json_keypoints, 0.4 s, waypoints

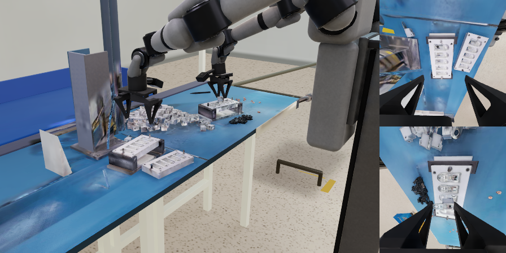R 520 -270 90, -18 4 -98, 94 -28 -19, 43. L 491 249 146, 0 0 -100, -99 -12 0, 89. Camera -277 1014 537, 56 -75 -36, -80 -60 1
{"right": {"points": [542.1, -274.9, 207.5, 490.2, -260.8, 95.6, 549.9, -278.5, 83.7]}, "left": {"points": [490.7, 249.3, 265.9, 436.5, 243.0, 145.9, 545.1, 255.6, 145.9]}}

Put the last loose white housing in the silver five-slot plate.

{"right": {"points": [545.5, -273.9, 204.0, 498.7, -261.4, 91.1, 548.3, -275.5, 81.2]}, "left": {"points": [490.8, 249.3, 265.9, 436.5, 242.9, 146.0, 545.1, 255.6, 145.9]}}
